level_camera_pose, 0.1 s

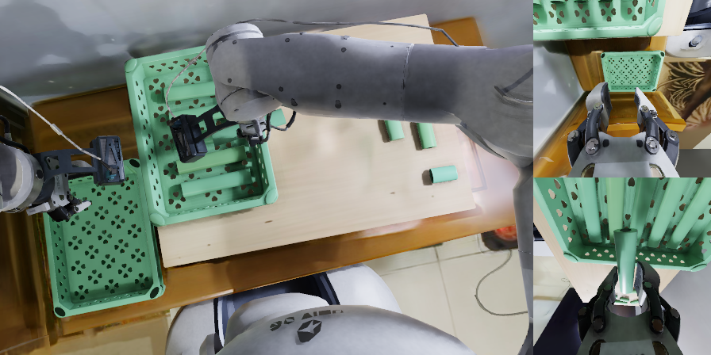R -31 816 215, -3 100 -1, -32 0 95, 28. L -295 785 102, 21 98 4, 20 0 -98, 40. Camera 1153, 0 99 15, 100 0 0
R492704304497600499468500595028 L426696275521598504520500402040

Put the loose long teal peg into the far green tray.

R477706308496600499477500597000
